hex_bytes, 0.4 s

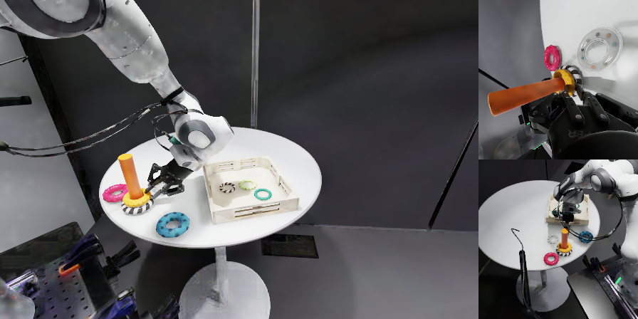R -296 481 642, -76 63 -13, 63 77 9, 30. Camera 530, 0 49 87, 100 1 0

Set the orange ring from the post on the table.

7FE807813800800800A92
